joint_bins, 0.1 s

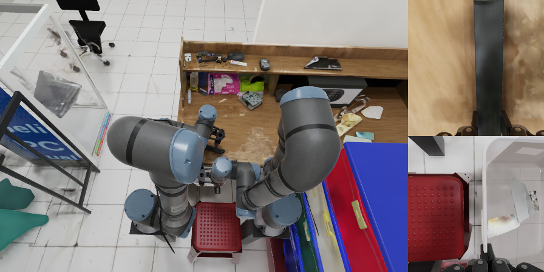R joints -4 -98 -159 -12 84 -4, 176 -34 -53, 10 1 -100, 100 0 10, 3. L joints -106 -100 -133 -35 95 92, 370 49 17, 5 8 -100, -95 32 -3, 27. Camera -191 44 1034, 52 -1 -86, 2 -100 2

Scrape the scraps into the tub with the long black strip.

128 128 128 128 128 128 0 128 131 125 128 128 128 0
